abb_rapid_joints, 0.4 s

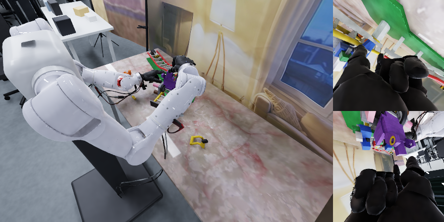R joints -70 -84 87 -100 -40 -31 51, 471 -5 320, -31 81 -50, -91 -40 -8, 24, tips -14 -133 179, -12 -170 182, -18 -134 104, -4 -136 98, 14 -135 95. L joints 82 -57 -52 -80 17 0 34, 524 151 122, 44 -90 -1, 90 44 -1, 36, tips 5 129 197, 7 177 185, 1 131 108, 14 131 99, 30 132 94. Camera 39 -550 773, 39 54 -75, 81 -59 0
T_ROB_R: MoveAbsJ [-69.5,-84.5,86.5,-100.1,-39.6,-30.8,51.2], vmax, fine, tool0;
T_ROB_R: g_MoveTo 24.2;
T_ROB_R: Set_thumb [-14.4,-132.8,178.9];
T_ROB_R: Set_index [-12.3,-169.5,181.5];
T_ROB_R: Set_middle [-17.8,-134.1,104.3];
T_ROB_R: Set_ring [-4.1,-136.1,98.0];
T_ROB_R: Set_little [13.5,-134.6,95.1];
T_ROB_L: MoveAbsJ [81.8,-56.5,-51.7,-80.4,16.6,-0.4,33.8], vmax, fine, tool0;
T_ROB_L: g_MoveTo 35.9;
T_ROB_L: Set_thumb [4.5,129.3,196.9];
T_ROB_L: Set_index [7.2,176.9,184.8];
T_ROB_L: Set_middle [0.9,130.6,108.2];
T_ROB_L: Set_ring [14.0,130.7,98.6];
T_ROB_L: Set_little [30.2,131.7,94.0];

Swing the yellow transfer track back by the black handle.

T_ROB_R: MoveAbsJ [-66.9,-81.9,83.9,-103.3,-36.4,-31.7,57.9], vmax, fine, tool0;
T_ROB_R: g_MoveTo 27.4;
T_ROB_R: Set_thumb [-13.7,-133.5,178.5];
T_ROB_R: Set_index [-11.8,-168.7,181.1];
T_ROB_R: Set_little [13.6,-134.6,95.3];
T_ROB_L: MoveAbsJ [82.3,-53.2,-53.6,-79.3,14.6,-4.0,33.1], vmax, fine, tool0;
T_ROB_L: g_MoveTo 38.4;
